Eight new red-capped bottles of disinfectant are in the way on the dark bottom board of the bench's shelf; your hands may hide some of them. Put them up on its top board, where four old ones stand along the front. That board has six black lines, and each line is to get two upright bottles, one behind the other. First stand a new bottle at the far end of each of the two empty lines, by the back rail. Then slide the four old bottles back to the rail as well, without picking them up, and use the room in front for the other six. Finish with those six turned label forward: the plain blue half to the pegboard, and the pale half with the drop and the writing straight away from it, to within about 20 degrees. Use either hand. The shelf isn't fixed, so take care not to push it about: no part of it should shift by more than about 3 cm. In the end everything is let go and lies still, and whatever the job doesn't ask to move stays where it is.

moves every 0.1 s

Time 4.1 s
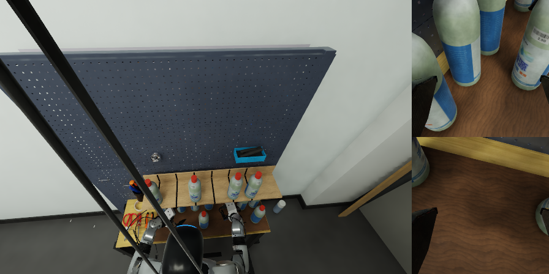C546 R538765346486568571595489529082e541726270 L467748333576540551555501417082e426727264

R506500498503504502500 L508501497501496500500
R511500495507507503500 L517503495502493499500
R526498490516516506500 L535504487508486500500
R535493488523522508500 L548506482512481501500
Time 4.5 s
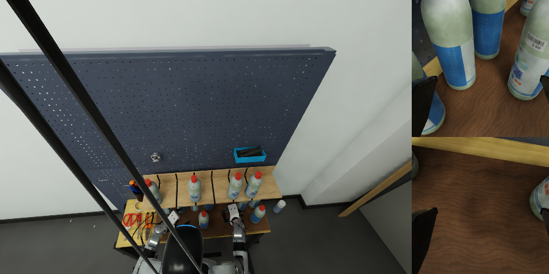C546 R544767341494558581599493513082e538728263 L477752327568536564568502427082e433730256

R548485482530530506500 L550503477520481498500
R557479477533535503500 L545499476526484496500
R561476472531536499500 L533499476525494487500
R560474471528534497500 L524499477522503480500
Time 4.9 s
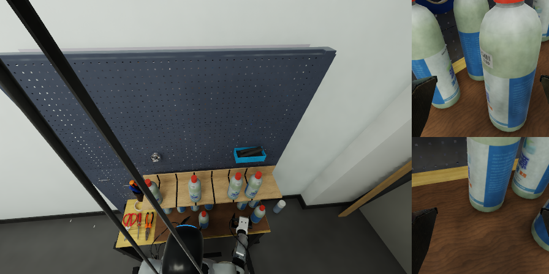C546 R561762334526529592597497474082e531731253 L488752321560512579578512439082e442731247

R552476474522528496500 L512500484513508479500
R544480477517523496500 L505500489504510480500
R531487482511516497500 L503499493500507488500
R521492487508511499500 L502500495499503494500
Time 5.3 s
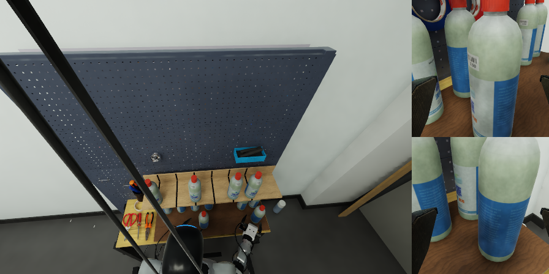C546 R574755327550510586587499450082e528732252 L488752319566495575575502434082e442733252

R511496492504506500500 L503500495
R505500495 L504500496
R501501497 L504500496
R501502498 L504501496
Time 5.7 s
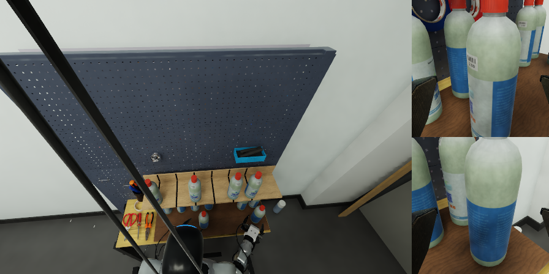C546 R576754326553507585585501447082e528732253 L488752319566494575575501434082e442733252

R500502498 L503500497
R500502498 L502500498
L502500499
hold
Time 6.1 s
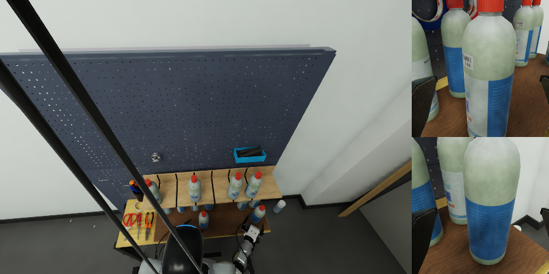C546 R576754325553508584585501447082e528732253 L489753318567494574574500433082e443733252

hold
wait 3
R505500509 L507499507
R511499518 L513499514
R519501527 L520500523
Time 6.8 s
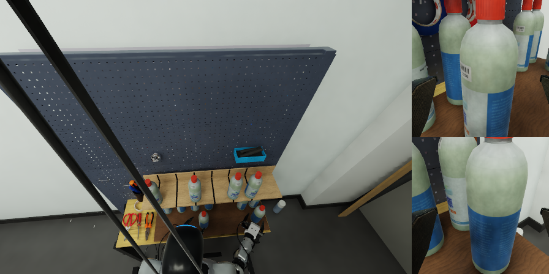C546 R578753330553507585585501447082e530731257 L492751322567493574574500433082e445733255

R524502530 L523503526
R520504524 L519505521
R515506515 L513506515
R508505506498500500460 L506505507499501502460
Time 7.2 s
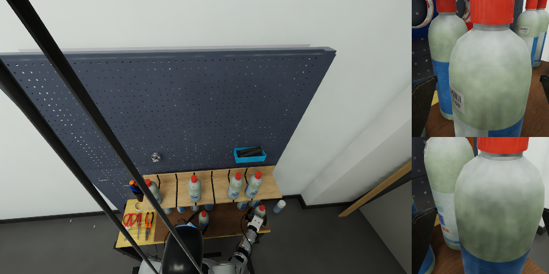C546 R584754338553508584585501447075e535729267 L499752328567494574574499433075e449734262

R505501502499500499460 L503502503500500501460
R502499501500500499460 L500501501500500501460
R502499501500500499460 L500500501501500501460
R502498501500500499460 L500500501501501501460
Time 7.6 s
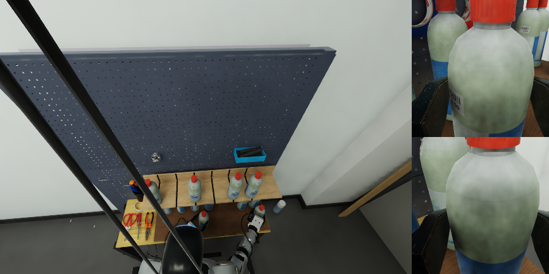C546 R585755338553508584584501446058e536729268 L499752328567494574574499433058e450734262

R502498502500499500460 L501500501501501501460
R499494500500495500490 L498494499501503500490
R497490498500491500490 L496488496501505500490
R490479494501482501490 L491472490502510498490
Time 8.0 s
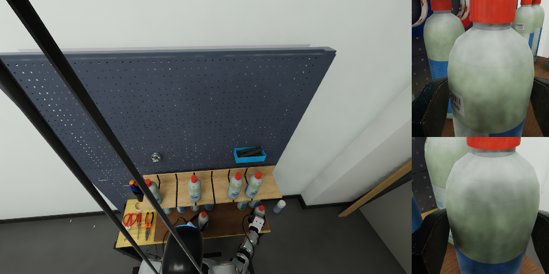C546 R584755337547511588588501453058e537728265 L498752327571497571571501429058e446734261

R485469493501474501490 L488456486503513496490
R476452491503464502490 L486432481505518493490
R469436490505457502490 L487412478506522491490
R461424486507452503490 L486404476505521491490
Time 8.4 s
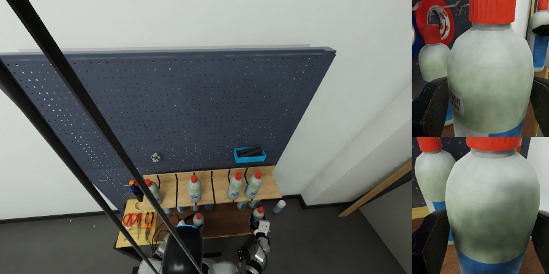C546 R576744331505517598600504494058e545724253 L492735320584498554554500416058e433730257

R457421481506451503490 L486402475503520492490
R455418479506454504490 L487401477502517492490
R454417479506456504490 L487401479502514493490
R452417484505460505490 L489404482502509492490
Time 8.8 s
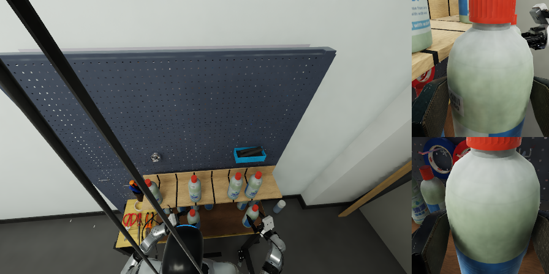C546 R560719325450515585587509549058e556712249 L487705314593494537537497407058e419721263

R452418489504464506490 L489411485502505492490
R453422493502471506490 L488424490502500492490
R455425495502475506490 L487432495503496492490
R461434495501482506490 L484440503504490491490
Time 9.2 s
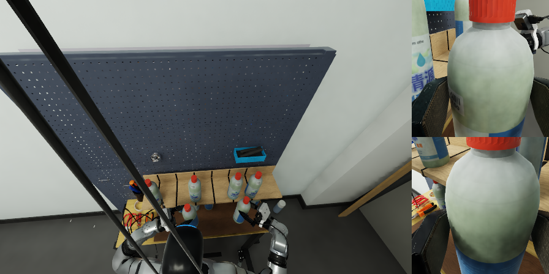C546 R543695324423513562564514576058e563700255 L484681311592490537537498407058e412711273

R466442495501487507490 L482442509505486491490
R470450495501493507490 L478450520505479492490e487467505
R472451496502495506490 L475454527506474493490
R471453498503498505490 L471463538506468495490
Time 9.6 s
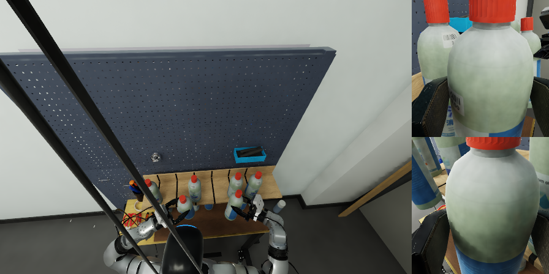C546 R532681324417511555556519581058e564693261 L479670317581488558558502419058e408699276

R471454500504500505490 L469468543505466497490
R469459505505504505490 L468479549502462499490
R469462511507507505490 L467485553499459498490
R469468521510512504490 L467492555496457496490
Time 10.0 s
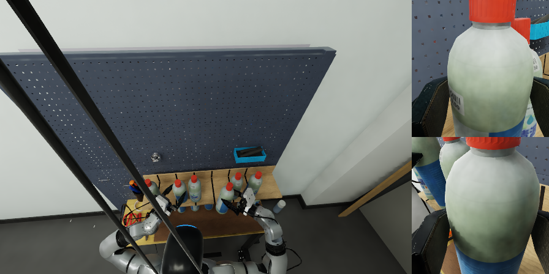C546 R519670329422509561562515577058e564687267 L471663335544488589590506456058e411687284

R471472528512516503490 L467500555494456495490
R475478539513524501490 L470511548493460497490
R478483547512530499490e489494535 L471512540495464499490
R487492550508534499490e484500544 L474504527500473498490
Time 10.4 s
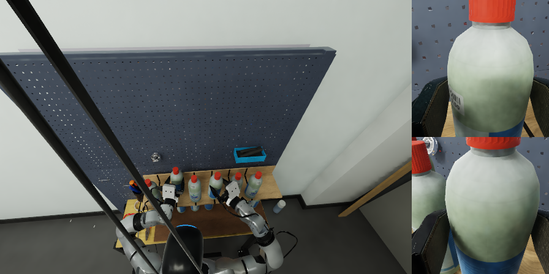C546 R510666341440504580580503560058e562684275 L466671348511498599599504489058e419687296

R494502549502536499490 L480496517503480498490
R504511543498536498490 L484488508505487497490
R506508536498533500490 L489484504506493497490
R508502525500525502490 L490484502505496497490
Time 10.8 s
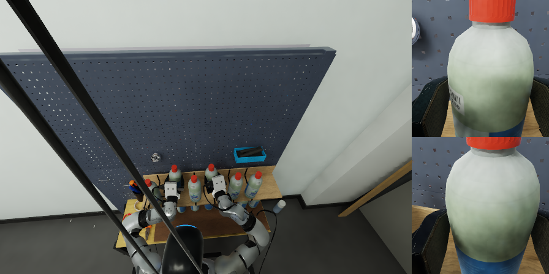C546 R507674355476512596597498525058e554685290 L464673351500498600600504500058e422688299

R509496518502519503490 L491484501505496497490
R510488510504512503490e489505511 L492484501505497497490
R507483506505506504490e492504507 L492484501505496497490
R506483503505503504490 L494485500505498497490
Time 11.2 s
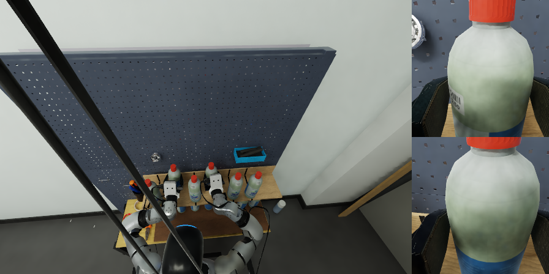C546 R508675357483513598598497517058e551687294 L462671352497497600600503503058e422688299

R507483502505503504490 L496488500504498498490
R506483502505503504490 L498493500
R506483502504503504490 L500497500
R504485501504502504490
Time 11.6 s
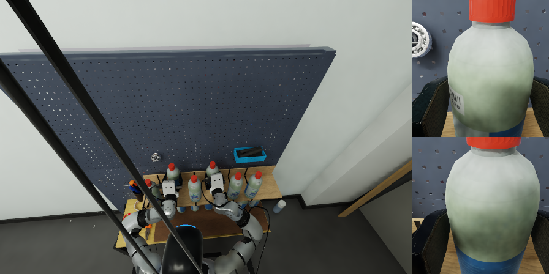C546 R510674358486511598599498515058e551687294 L461669352496494600600502504058e422687299

R501488500503501503490
R500493500
R500496500
hold
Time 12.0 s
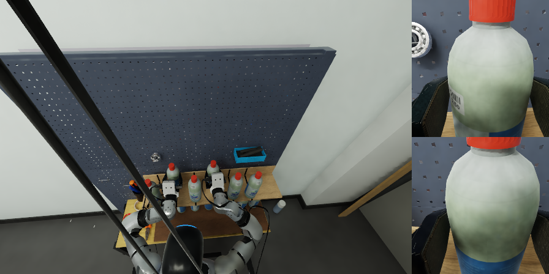C546 R510671358486509599599500514058e550687295 L461669352496494600600502504058e422687299

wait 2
R500501504 L500501503
R499503508 L499503507
R499507510 L499507510
R498512510 L499512510
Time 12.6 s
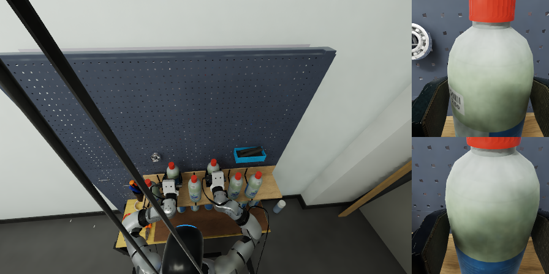C546 R510672360487508599599501513058e550687295 L461670354495493600600501505058e422688299

R499514507 L499513507
R499514505e497513501 L499511504
R499509502e497511502 L500507502
R499504500 L500505501
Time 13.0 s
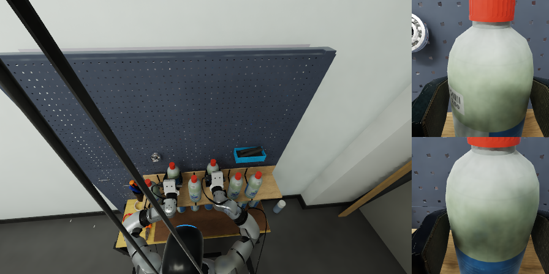C546 R510675362487508599599501513058e549690296 L461672355495493600600501505058e422690299

R501501500500500499520 L500503500499501500519
R500502500500499499520 L500503500499501500519
R499503500499499499516 L499504500499500500516
R498511500497499497500 L501509501497500502500
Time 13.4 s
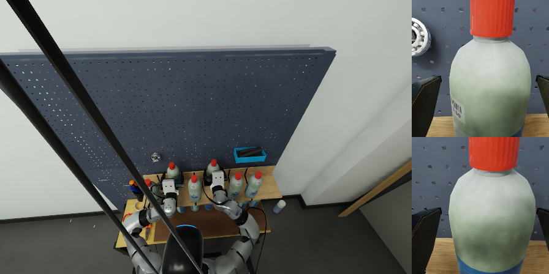C546 R510673362487505599599502513076e549691295 L460671355495492600600500505075e421690298

R500512490497499497500 L502508492497501501500
R502510481497499498500 L503507482498502501500
R500513464500494498500e514517482 L511502466500515495500
R499515452503489499500e520524471 L517497456503526489500
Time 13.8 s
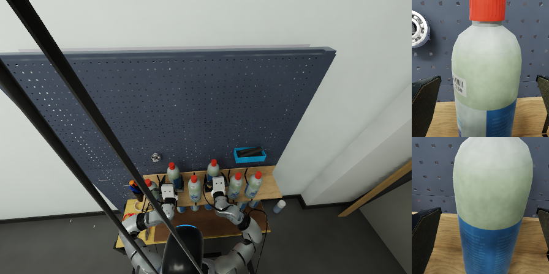C546 R511679354484509598599500516076e552694291 L461673348503493600600498497076e418691294

R497522450503481499465 L521495454504536485464
R495521454502476499465 L524495458505542484464
R482525461500470499477 L516499463505538489477
R471526465500467498494 L510500466507533493495
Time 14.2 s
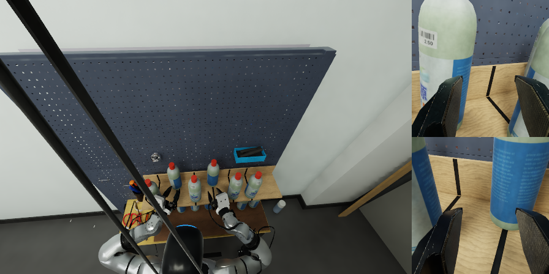C546 R508689339455511589589501545042e559702276 L465678336543492590588483456041e407693274

R467527471499468498500 L501503462508529498500
R469528475497471498500 L493509457508526501500
R478521482497479498500 L473516454506515508500
R484519486496485498500 L459525454503505513500
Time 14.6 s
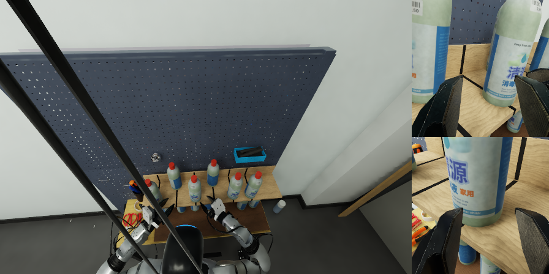C546 R498696331430512570571500571041e558707271 L458685321563488576574483435041e408700250

R492513492497492499500 L451530468499492517500
R496509496497496500500 L452528483496485517500
R499506498 L455526502494481514500
R499506498 L457524512492480511500
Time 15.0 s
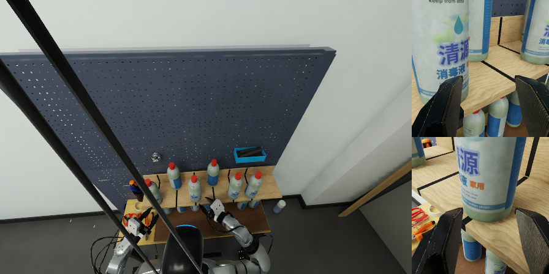C546 R496698330427513567568500574041e558708271 L441693317550499587587497450041e415703234

R499505498 L468519513493485507500e496490500
R499505498 L477516510494489504500e496490500
R499504498 L488511504496494501500
R499503499 L495507501497498500500
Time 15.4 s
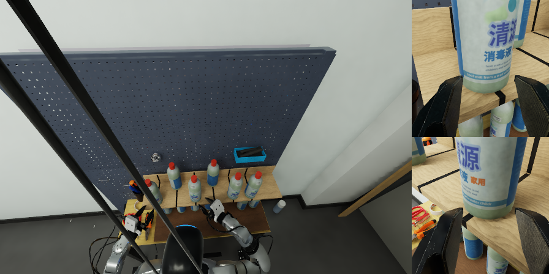C546 R496699330427514567567501574041e558708271 L434696321538505592592501461041e413701234

L500505499
L501505498497500499500
L501505498
L501505498
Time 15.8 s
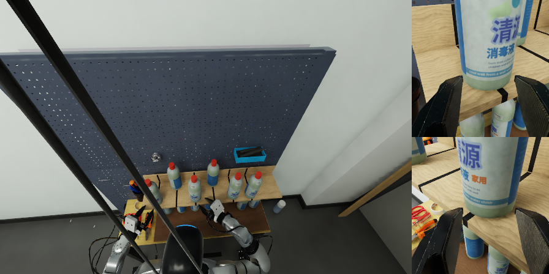C546 R496699330427514566567501574041e558708271 L433697321538506592592501462041e413701234

L502503499
L502502499
L502501499
hold
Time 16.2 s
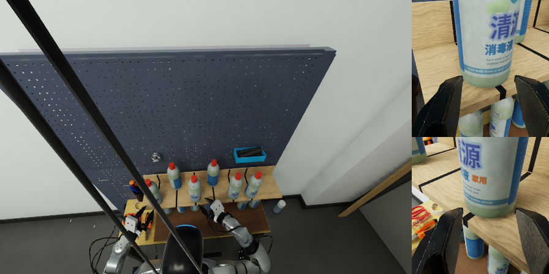C546 R496699330427514566567501574041e558708271 L434698321538507592592500462041e413700234

hold
hold
hold
R498500503 L500500504
R496499505 L500499507
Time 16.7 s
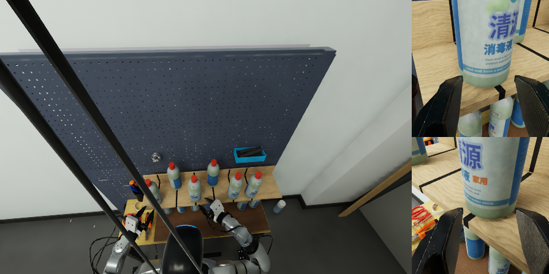C546 R495698330426514566567502575041e557708273 L434698322539508592592500461041e412700236

R491499510 L502499513
R488501513 L502500518
R489502517500506499500 L501501522499494500500
R494504521499512499500 L498502525499489500500
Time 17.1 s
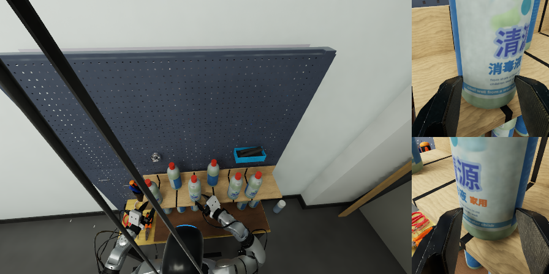C546 R491698336429513570570502571041e554709279 L436697329534507594594500466041e409700243

R496504524499516499500 L498503525499486500500
R497504526499518498500 L498503526499486500500
R498504527499519498500 L497504526499486500500
R499504527499520498500 L497504526499485500500
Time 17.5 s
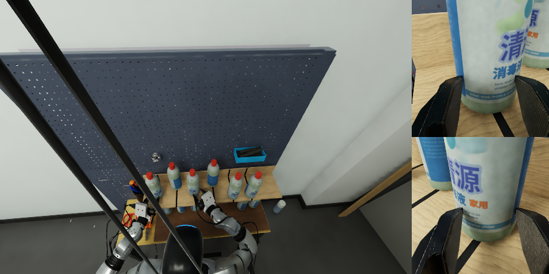C546 R489698343442513581582503558041e548711286 L437696337521506597598501479041e407700252

R500504525500518498500 L496505524498486500500
R501503523500517497500 L496505522498487500500
R502503518500513497500 L495506517498489500500
R503501514501510498500 L495506513498491500500
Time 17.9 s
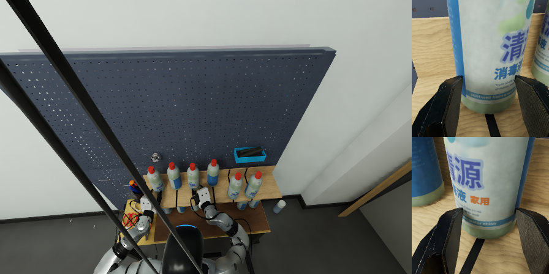C546 R488699350456515589590502544041e541712291 L437697344509507599600500491041e406699262

R503500508501506498500 L496505508499495501500
R503499505501504498500 L496503504499497501500
R508498494501503499500 L496502494e498494493
R512498485 L496498485
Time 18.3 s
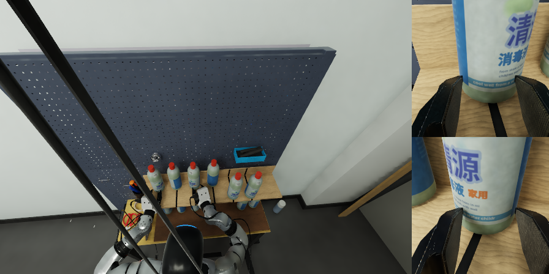C546 R490700350461517591592502539041e542712290 L436700343505510599600499495041e406700261

R526496474502499500500 L492498467506499501540
R536491468503496501500 L493495453513502501540
R553489464503497502500 L490490448520501504527
R562485463504498503500 L489497449519500506509
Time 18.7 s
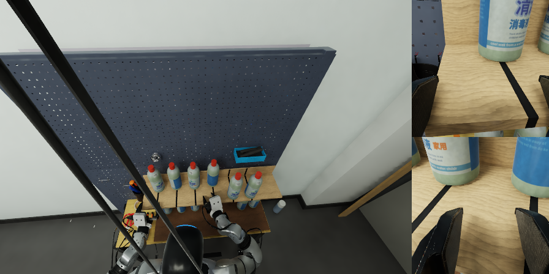C546 R506703339461520590592504539041e553712274 L430703327502500600600496498080e412703241

R569482466508502503500 L495508461513500507500
R570479470511504502500 L502512472511501506500
R565479485513506500500 L508531491506502504500
R560483497513507498500 L508548502502501502500
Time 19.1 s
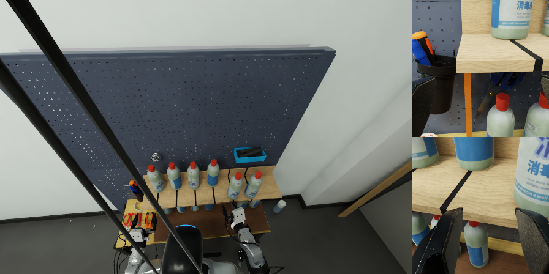C546 R529701329465512593594506535041e557710248 L428710319499489599600499501081e423710229

R546490505509506497500 L512563517499501501500
R534496506505505497500 L515571524496501501500
R517498504502502498500 L518573529493500501500
R508499502 L519573529492499501500
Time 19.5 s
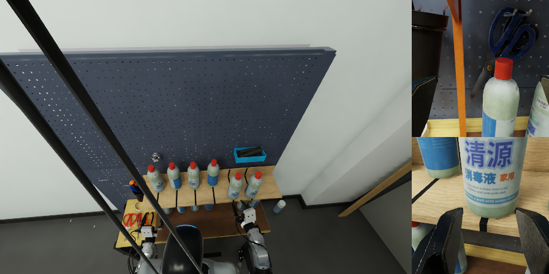C546 R540700330469508595595504531041e556711246 L431733328497491600600498503081e430724240

R502498500 L518562526492498501500
R501498500 L517553523492499502500
R501498500 L514537516493500502500
L512526511495501501500
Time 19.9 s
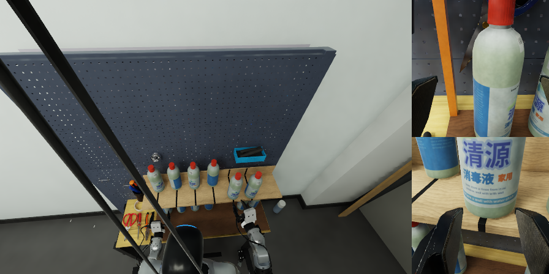C546 R540699330469508595595503531041e556711246 L435750335493500600600500507081e436730250

L510512506
L510503504
L509498503
L509497503
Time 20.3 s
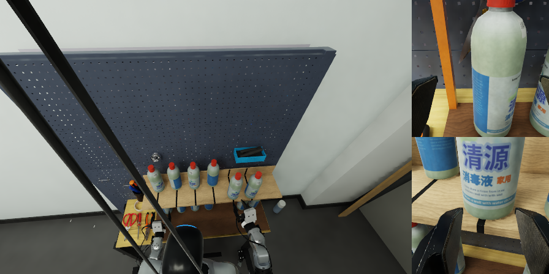C546 R540699330469507595595502530041e556711246 L435753336493502600600500507081e437731251

L509497503
L509497503
L507497503
L504498502
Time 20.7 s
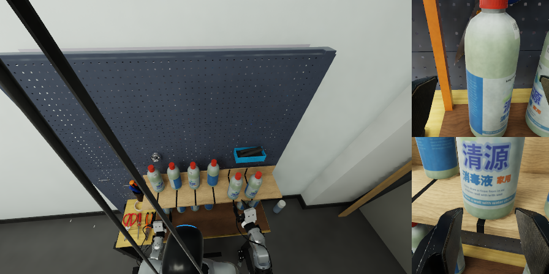C546 R541699330469507595595502530041e556711246 L437752336494502600600500506081e437731252

L503498501
L502499501
hold
hold
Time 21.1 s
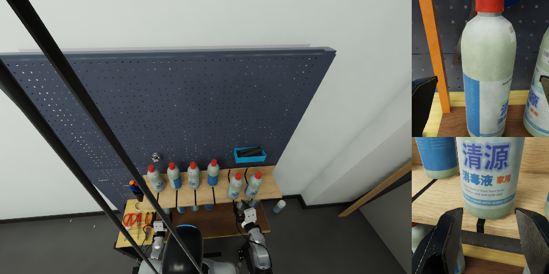C546 R541699330469507595595502530041e556711247 L437752336495501600600500505081e437731252

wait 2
R498500503
R497499506
R494500513
R493502518
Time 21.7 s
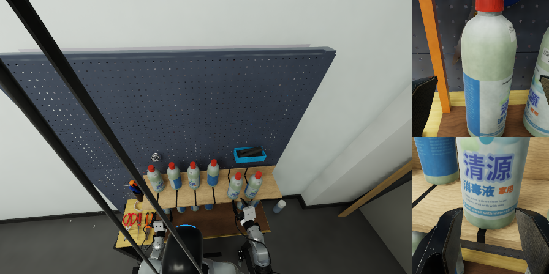C546 R539698333469506595595501531041e557711249 L437752336495501600600500505081e437731252

R493504522499502500500
R495506524498505500500
R495506525498507500500
R494506526498506500500
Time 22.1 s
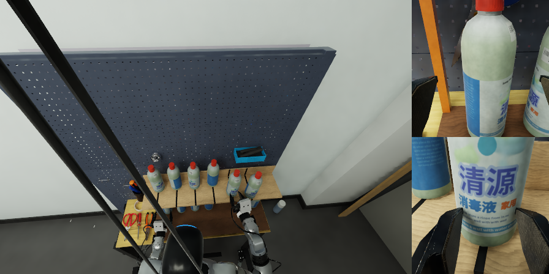C546 R537697342474505596597501526041e558712258 L437752336495501600600500505081e437731252

R495507526497506500500
R495508526497507500500
R495508525497507500500
R495508524497507500500
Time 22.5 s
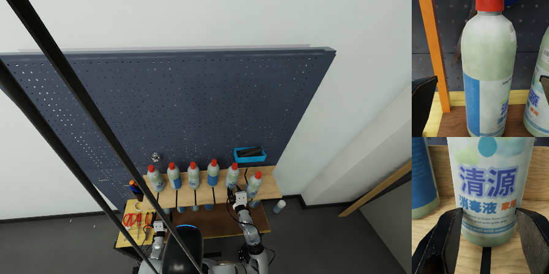C546 R536697352483506598599501517041e556712268 L437752336495501600600500505081e437731252

R496508519497505499500
R496508515498503499500
R497507508
R498506504
